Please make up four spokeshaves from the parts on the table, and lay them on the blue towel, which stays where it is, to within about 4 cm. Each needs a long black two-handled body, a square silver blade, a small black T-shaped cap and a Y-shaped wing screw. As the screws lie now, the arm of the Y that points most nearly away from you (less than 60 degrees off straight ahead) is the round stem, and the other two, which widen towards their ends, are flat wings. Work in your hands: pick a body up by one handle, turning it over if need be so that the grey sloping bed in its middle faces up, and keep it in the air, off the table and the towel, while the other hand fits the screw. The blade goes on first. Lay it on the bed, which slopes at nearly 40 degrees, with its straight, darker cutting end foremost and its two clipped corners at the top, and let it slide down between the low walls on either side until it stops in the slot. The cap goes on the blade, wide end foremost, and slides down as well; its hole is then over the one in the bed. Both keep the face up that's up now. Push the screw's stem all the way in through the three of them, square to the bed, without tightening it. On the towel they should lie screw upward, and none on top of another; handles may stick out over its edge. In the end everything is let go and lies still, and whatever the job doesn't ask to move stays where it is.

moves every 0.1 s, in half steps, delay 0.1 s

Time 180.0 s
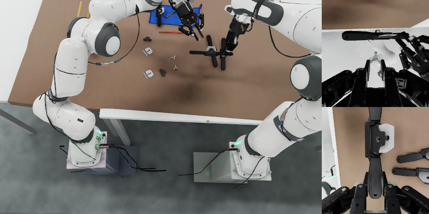C568 R583745418477589461510542590024e623643334 L555728426551528419586476546023e444685393

L550468461462494488490
L544494471474494493490
L536508482482496496490
L534514487485496497490
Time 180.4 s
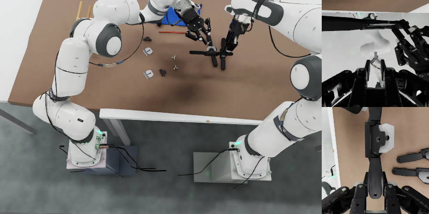C568 R583745418477589461510542590024e623643334 L562728420554514417583479551023e445688394

L525506492489498497490
L521508494492500497490
L517508498
L516508501
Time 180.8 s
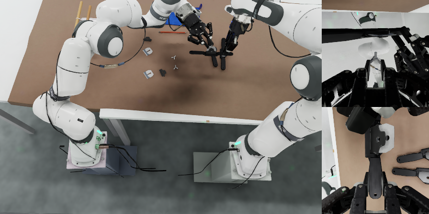C568 R583745418477589461510542590024e623643334 L564732418555510417583482553023e446690395

L517506503
L515502503
L515502503
L513502504
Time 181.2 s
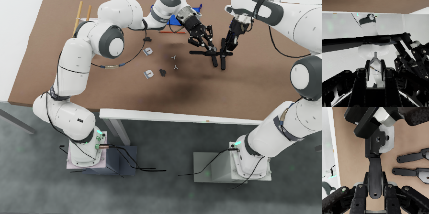C568 R583745418477589461510542590024e623643334 L565735418555510417583483553023e447692395

L514504506
L513502504
L513498504
L512494505
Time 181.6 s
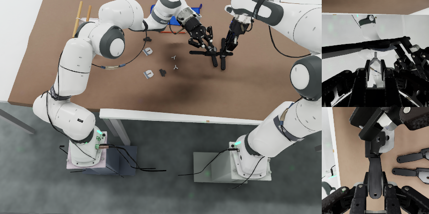C568 R583745418477589461510542590024e623643334 L566737418555509417583483554023e447693395

L512490505
L510490506
L509490504
L508492503
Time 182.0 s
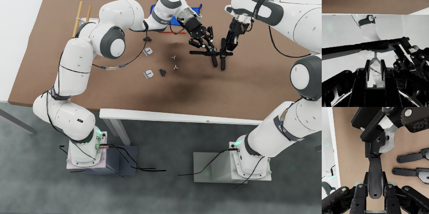C568 R583745418477589461510542590024e623643334 L567737418556509417583482553023e448694396

L505494502
L500496500
L497496499
L495496498
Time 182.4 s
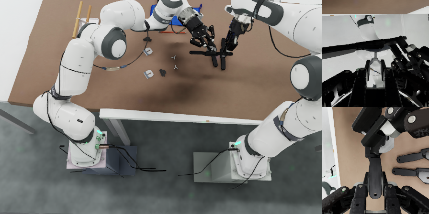C568 R583745418477589461510542590024e623643334 L568736419556509417582481553023e448695396

L495496498
L495496498
L496496500
hold
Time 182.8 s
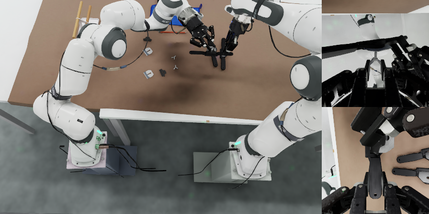C568 R583745418477589461510542590024e623643334 L567736419555509417583481553023e449695396

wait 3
L498502501
L498504501497498499490
L498508501
L500512500
L500514500
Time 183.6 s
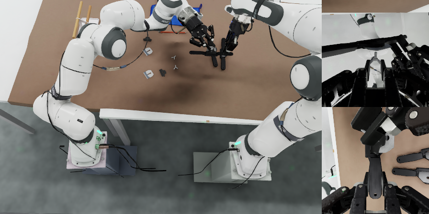C568 R583745418477589461510542590024e623643334 L567736419555508417582481553023e448695396

L500516500
L502512499
L502508499
L503506501
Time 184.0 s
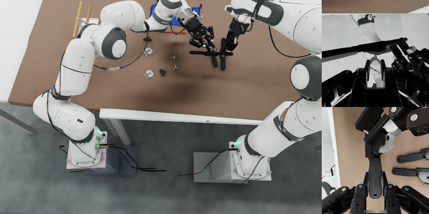C568 R583745418477589461510542590024e623643334 L567738419555507417582482554023e448696396

L503504501
L503504501
hold
hold
hold
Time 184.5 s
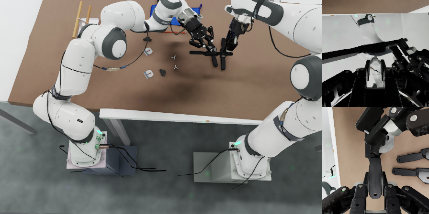C568 R583745418477589461510542590024e623643334 L567738419555507417582481553023e448696396

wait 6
L503502501
hold
hold
hold
hold
hold
L502502499
L504502498
L504504498
L503506501
L503506501
L501508502
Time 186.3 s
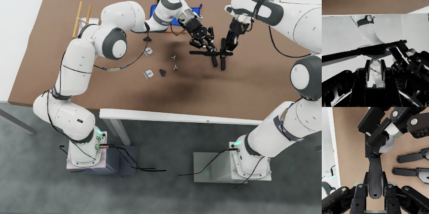C568 R583745418477589461510542590024e623643334 L568739419556507417582481554023e449697396

L501506502
L501506502
L501506502
L501506502
L501506502
L501506502
L498506501
L498504501
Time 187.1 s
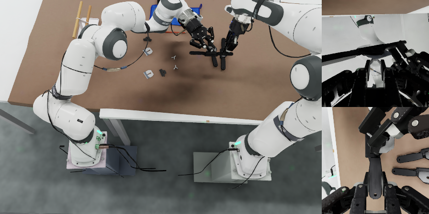C568 R583745418477589461510542590024e623643334 L568739419556507417582481554023e449697397

L498504501
hold
hold
hold
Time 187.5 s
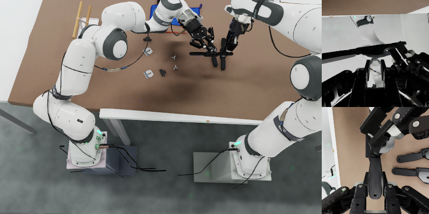C568 R583745418477589461510542590024e623643334 L568740420556507417582481554023e449698397

L496500497
L495500496
L495500496
L495500496
L495500496
L495500496
L495500496
L495500496
L495500496
L495500496
L495500496
L495500496
L494500496
L495500498
L495498498
L495498498
L496498500
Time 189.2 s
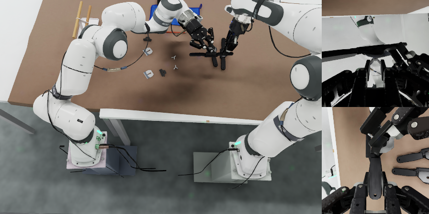C568 R583745418477589461510542590024e623643334 L568740419556507417582481554023e449698397

L496498500
L498496501
hold
hold
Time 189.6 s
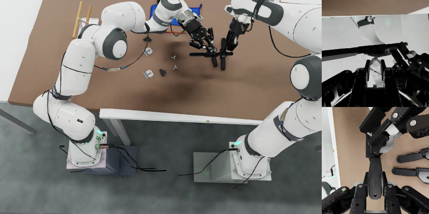C568 R583745418477589461510542590024e623643334 L567740419556507417582481554023e449697396

hold
L500502500
L500504500
L501506502
L501506502
L502508504
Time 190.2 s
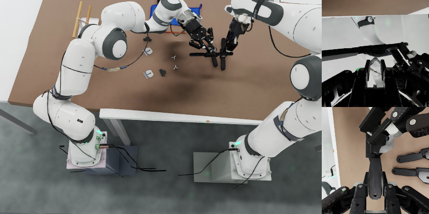C568 R583745418477589461510542590024e623643334 L567740419556508417582481554023e449697396

L504508503
L504508503
L504508503
L504508503
L504508503
L504506503
L504506503
L504506503
L505506504
L505504504
L505502504
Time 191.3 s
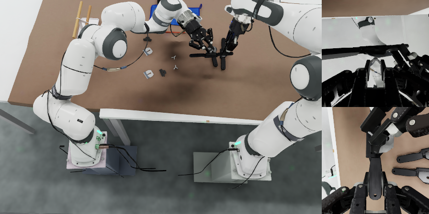C568 R583745418477589461510542590024e623643334 L567741419556507417582481554023e449697397

L505500504
L505498504
L505498504
L504498503
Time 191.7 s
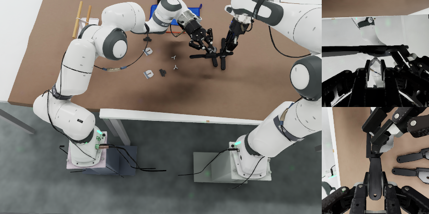C568 R583745418477589461510542590024e623643334 L567742419556507417582481554023e449698397

L504498500
L504496498
L503496496
L503496496
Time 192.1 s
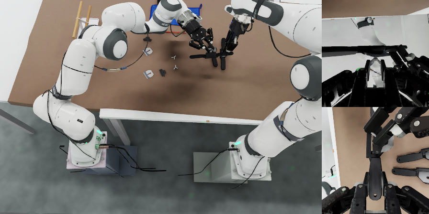C568 R583745418477589461510542590024e623643334 L568742420556507417582481554023e449698397

L501496497
L501498497
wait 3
L497500495
L498502492
L498502492
L498502492
L498502492
L496502493
L496500493
L497500495
L496500497
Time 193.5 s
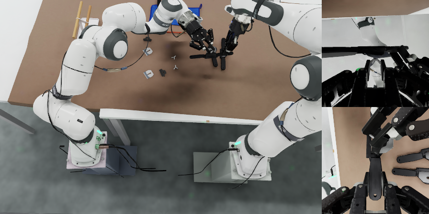C568 R583744418477589461510542590024e623643334 L568742419555507417582481553023e449698397

hold
L498496501
L496496502
L496496502
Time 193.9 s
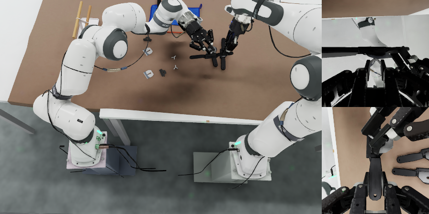C568 R583744418477589461510542590024e623643334 L568742418555507417582481554023e449698397

L496496502
L496498502
L496498502
hold
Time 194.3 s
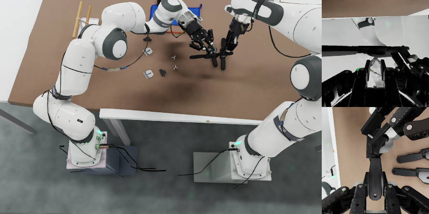C568 R583744418477589461510542590024e623643334 L568742418556508417582481554023e449697396

hold
L500500500
L500500500
L500502500
L501504502
L501506502
L501508502
L501508502
L501508502
L502506504
L502506504
L502504504
L503504501
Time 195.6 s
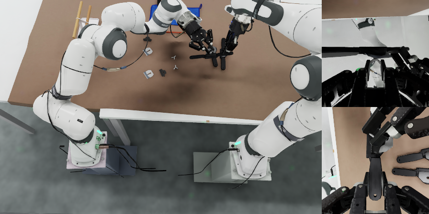C568 R583744418477589461510542590024e623643334 L567743418556508417582481554023e449697397

L503504501
L503504501
L503504501
L504504503
L504504503
L502502504
L502502504
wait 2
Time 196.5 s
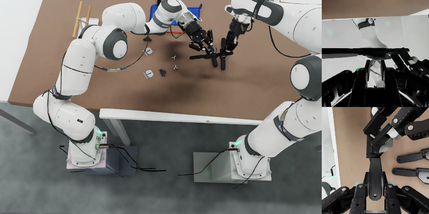C568 R583744418477589461510542590024e623643334 L567744419556507417582481554023e449698397

L501494502
L500492500
L500492500
L500492500
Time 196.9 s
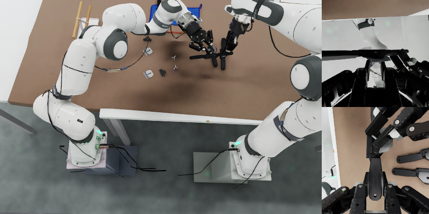C568 R583744418477589461510542590024e623643334 L568744419556507417582481554023e449699397

L500494500
L499496498
L499496498
L499498498
L499498498
L499498498
L500498500
L500500500
L500502500
L500504500
L501506502
L501508502
L501508502
L501508502
L501508502
L501508502
L501508502
L503506501
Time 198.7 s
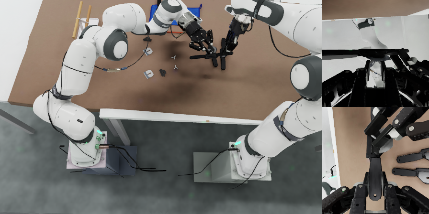C568 R583744418477589461510542590024e623643334 L568744419556507417582481554023e449699397

L503506501
L503504501
L503504501
L501504502
L501504502
L501504502
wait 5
L501502502500500500514
L501500502500500500513
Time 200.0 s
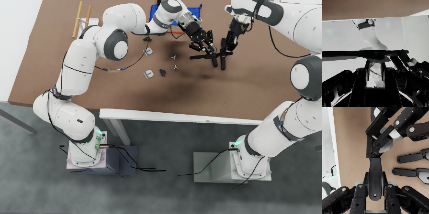C568 R583744418477589461510542590024e623643334 L568744419556507417582481554023e449699397

L501500502500500500513
L501500502500500500507
R502500504
R502500504 L499496494
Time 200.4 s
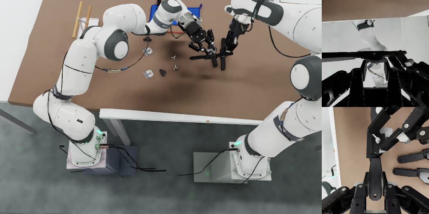C568 R583745418477589461510542590024e623643334 L568745420556507418582481554036e450700397

R500500504 L499496494
R500500504 L499496494
R500500504 L499496494
R500500504 L499496494
R500500504 L497498495
R500500504 L487480500
R500500504 L475464508
R500500504 L456444525511508503524
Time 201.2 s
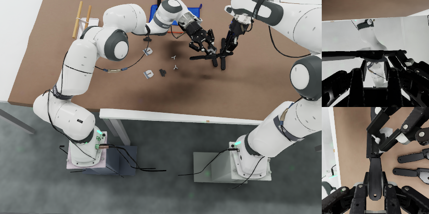C568 R583745418477589461510542590024e623643334 L568744419556507417582481554036e449700397

L439428538521514505524
L423430539531522509523
L416440534539526511510
L415460514544530511500
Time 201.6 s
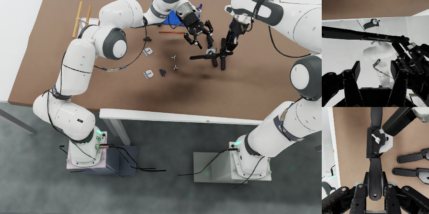C568 R583745418477589461510542590024e623643334 L560735424549517414586478545060e448698397

L418476497544530511500
L423488481544532511500
L425494471545532509500
L424498465547534508500
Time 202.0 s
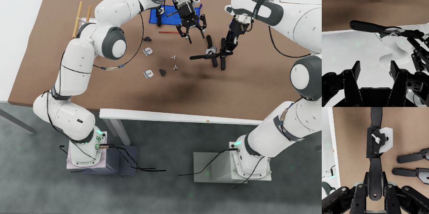C568 R583745418477589461510542590024e623643334 L548732424534538414593477527060e448694395

L420498462547534508500
L416502458546536510500
L413504457546536510500
L413508457545534509500
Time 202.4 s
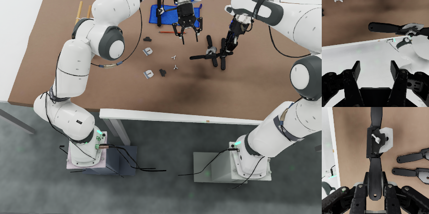C568 R583745418477589461510542590024e623643334 L540732421518559421597478505060e448683389

L414514459545534509500
L415522460545534509500
L415526460545534509500
L415530460545534509500
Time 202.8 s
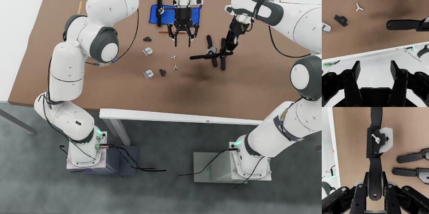C568 R583745418477589461510542590024e623643334 L531733417502576436598485485060e446670379

L415534460545534509500
L413538461543534509500
L413542461543534509500
L414546463543536509500
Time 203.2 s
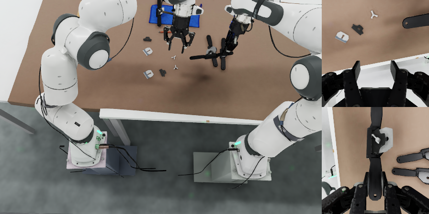C568 R583745418477589461510542590024e623643334 L523737413488589455594496467060e442659367

L417550464543536509500
L417552464543536509500
L418552463543536509500
L418552463543538509500
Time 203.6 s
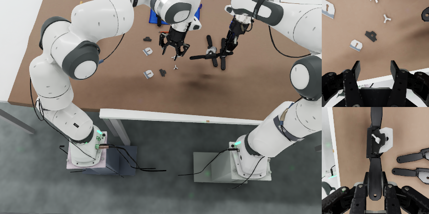C568 R583745418477589461510542590024e623643334 L515744410477595479588511453060e437652355

L417552464543538509500
L417554464543536509500
L415554465543534509500
L415556465544532511500
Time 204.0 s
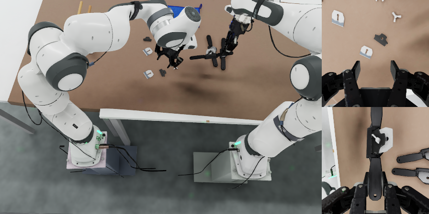C568 R583745418477589461510542590024e623643334 L508752407471595506577527442060e431647345

L415554465543530509500
L429538471532522506500
L433534474528518506500
L436528481525516505500
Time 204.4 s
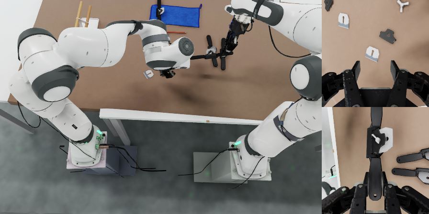C568 R583745418477589461510542590024e623643334 L500761403469590530565544438060e426645336

L439526482522516504500
L445526481520514503500
L452516484515510503500
L455510487514508502500
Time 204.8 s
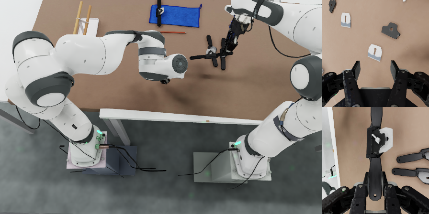C568 R583745418477589461510542590024e623643334 L496765401469586540560550438060e424644333

L459508490513506503500
L461508489512506501500
L461510489512506501500
L461510489512506501500
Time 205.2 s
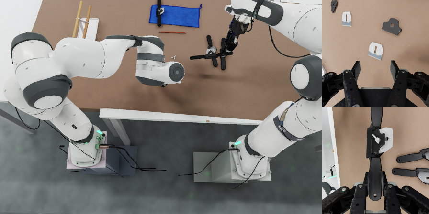C568 R583745418477589461510542590024e623643334 L494767400470584546558554439060e423644332

L461508489510506502500
L464502491508504503500
L470498493505502502500
L472496494
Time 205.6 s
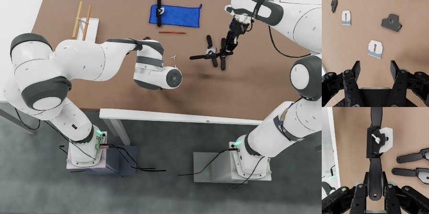C568 R583745418477589461510542590024e623643334 L493769399470582549555557439060e423644331

L473494496
L473494496
L476494497
L483494497
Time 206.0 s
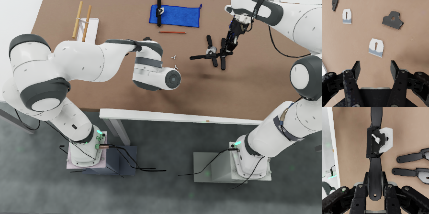C568 R583745418477589461510542590024e623643334 L491769399470581550555557440060e422644330

L490496498
hold
hold
L504504503
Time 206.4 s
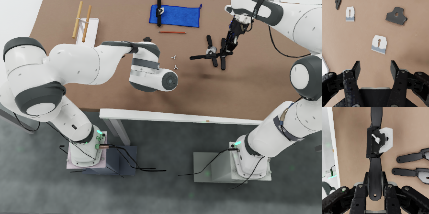C568 R583745418477589461510542590024e623643334 L489768398470581551555558440060e420644327

L504506503
L504506503
L504506500
L504506500
L504506500
L504506500
L504506500
L504506500
L504504500
